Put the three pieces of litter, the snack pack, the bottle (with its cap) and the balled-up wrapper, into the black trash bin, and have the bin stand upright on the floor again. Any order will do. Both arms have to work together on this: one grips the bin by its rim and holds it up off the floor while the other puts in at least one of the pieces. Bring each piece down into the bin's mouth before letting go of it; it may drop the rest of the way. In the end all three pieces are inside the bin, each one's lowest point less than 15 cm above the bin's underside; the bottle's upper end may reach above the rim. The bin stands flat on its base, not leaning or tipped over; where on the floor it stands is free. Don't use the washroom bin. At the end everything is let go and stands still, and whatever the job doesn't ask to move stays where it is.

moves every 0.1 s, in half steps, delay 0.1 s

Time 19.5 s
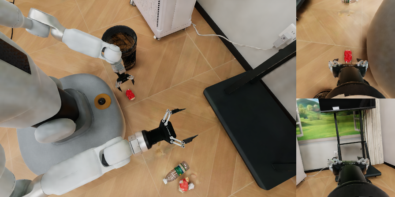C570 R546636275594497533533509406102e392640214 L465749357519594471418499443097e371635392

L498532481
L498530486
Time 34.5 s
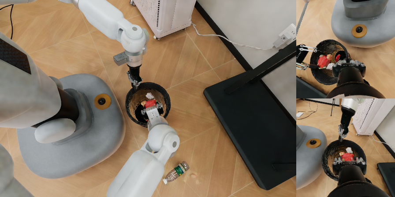C570 R506680309490573567593482533057e462609188 L483690329496595468438523575012e416600408

R503496499
R503496499
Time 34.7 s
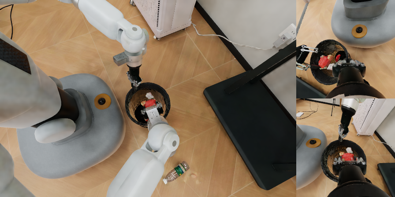C570 R506681310490573567592482534057e462609188 L482690329496595468438523575012e416600408

R503496499
hold
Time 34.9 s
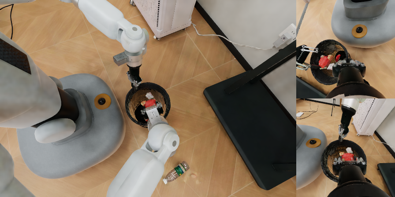C570 R506680310490573567592482534057e462609188 L482690329496595468438523575012e416600408

hold
hold
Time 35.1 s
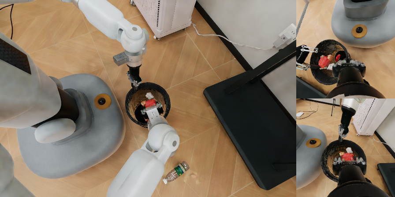C570 R506680310490573567592482534057e462609188 L482690329496595468438523575012e416600408

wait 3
R500500500500500500536
R500500500500500500536
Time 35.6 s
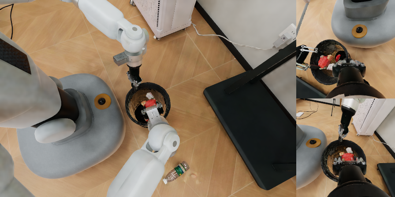C570 R506680310490573567592482534060e462609188 L482690329496595468438523575012e416600408

R500500500500500500531
R500500500500500500513
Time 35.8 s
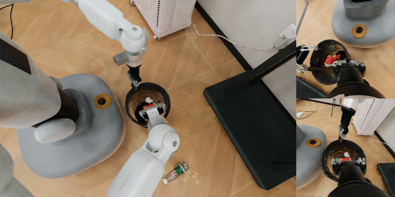C570 R506680310490573567592482534084e462609188 L482690329496595468438523575012e416600408

hold
hold
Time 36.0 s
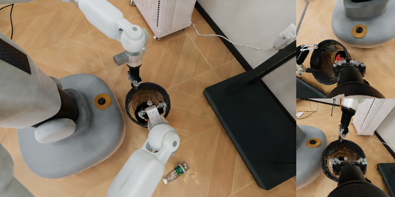C570 R506680310490573567592482534091e462609188 L482690329496595468438523575012e416600408

hold
hold
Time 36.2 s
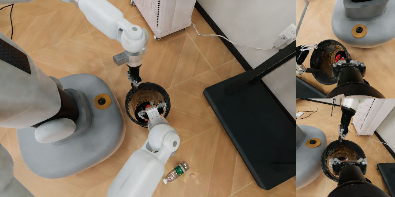C570 R506680310490573567592482534091e462609188 L482690329496595468438523575012e416600408

R508482484497508501500
R513464466495514502500
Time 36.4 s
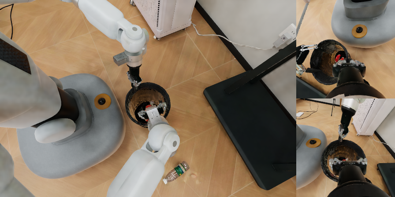C570 R506679309490573567593483532091e462607187 L482690329496595468438523575012e416600408

R528444436488524503500
R535436415485532504500
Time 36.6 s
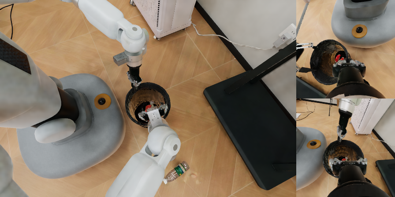C570 R508675305493575566595485527091e461604184 L482690329496595468438523575012e416600408

R547448394481538502500
R548470381479542503500
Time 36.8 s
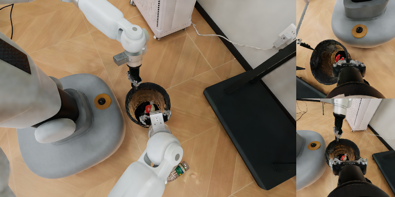C570 R513667293502579561599488512091e459594177 L482690329496595468438523575012e416600408

R548504377478544505500
R549530375478544505500
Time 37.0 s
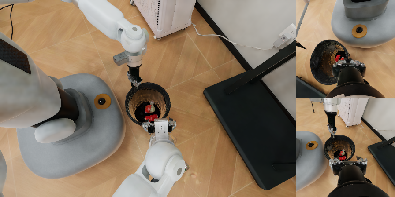C570 R518666281510583554599490497091e456585173 L482690329496595468438523575012e416600408

R545560380478542505500
R545576384478540505500
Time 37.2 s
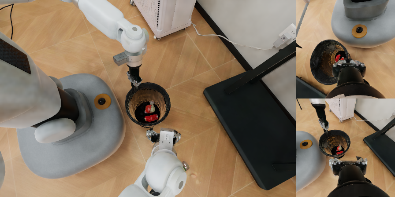C570 R524671269516587546598491482091e455581171 L482690329496595468438523575012e416600408

R537592396481536507500
R537598405484534506500e499524506
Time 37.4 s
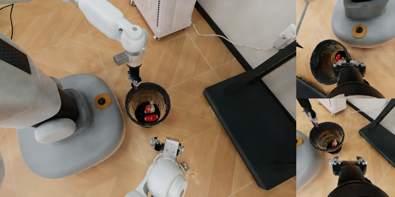C570 R528679258520590538595491470091e454581170 L482690329496595468438523575012e416600408

R532608411486534507500e504536511
R531610413484532506500
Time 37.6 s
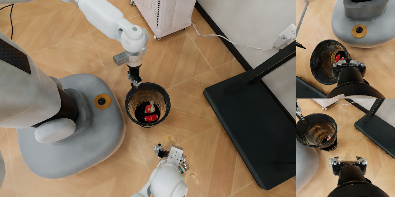C570 R532689249523592531591491460091e454584171 L482690329496595468438523575012e416600408

R531612419486532507500
R532612422486532507500
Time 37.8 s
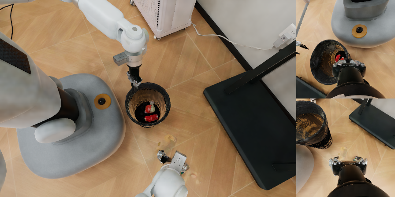C570 R535700241524594524586491450091e456588173 L482690329496595468438523575012e416600408

R532614420484532506500e535536534
R532614422484532506500
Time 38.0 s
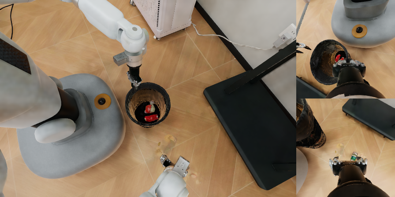C570 R538711232525596516580489441091e459592176 L482690329496595468438523575012e416600408

R530616430484532506500
R526618435484532506500
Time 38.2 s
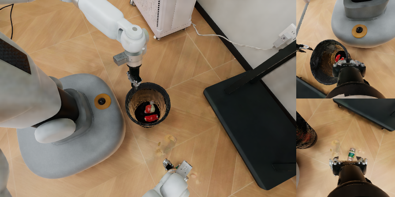C570 R541719227525596510575488435091e461596179 L482690329496595468438523575012e416600408

R519606449485526504500
R515594463488524503500
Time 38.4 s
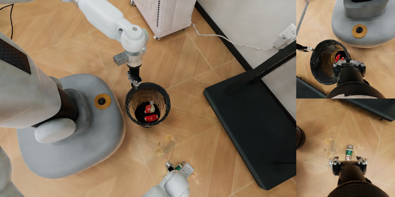C570 R544732219524597501566485426091e464604186 L482690329496595468438523575012e416600408

R507570481492518503500
R502552490494512504500
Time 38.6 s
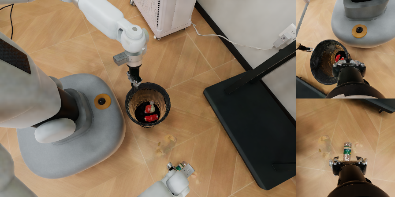C570 R545740217523597497561483423091e466609191 L482690329496595468438523575012e416600408

R501526494497506503500e516508523
R499510497e511498509
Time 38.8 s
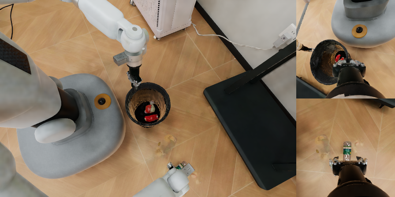C570 R545743217522598496559483421091e467610194 L482690329496595468438523575012e416600408

R502502496
R501502494
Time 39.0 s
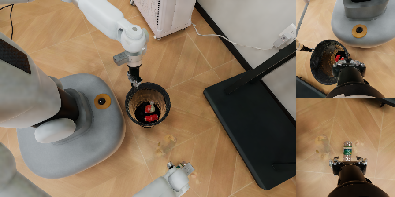C570 R545743217522598495559483421091e468610194 L482690329496595468438523575012e416600408

R500502496
hold
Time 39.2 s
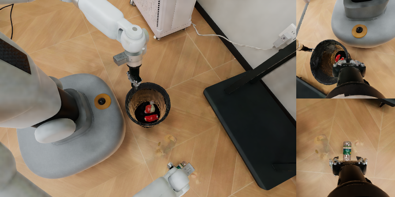C570 R545743217522597495559483421091e468610194 L482690329496595468438523575012e416600408

hold
R497524492
R497540488
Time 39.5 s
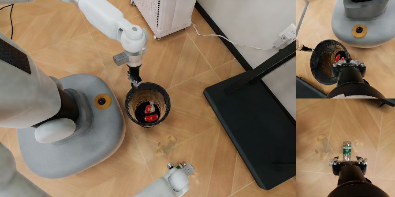C570 R546744216522597495559482421091e468611195 L482690329496595468438523575012e416600408

R493544486
R497528492
